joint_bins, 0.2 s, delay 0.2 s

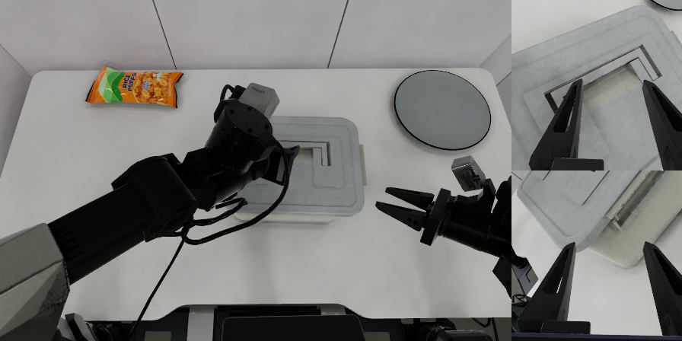R joints 2 75 -30 -10 53 7, 243 -200 150, 47 81 -35, 60 -58 -55, 57. L joints -51 106 -92 21 6 -22, 320 -14 205, 59 -55 -59, -51 -82 26, 51. Camera 77 27 673, 38 0 -92, 0 -100 0

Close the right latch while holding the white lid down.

127 148 133 90 143 181 149 116 133 138 107 131 145 79
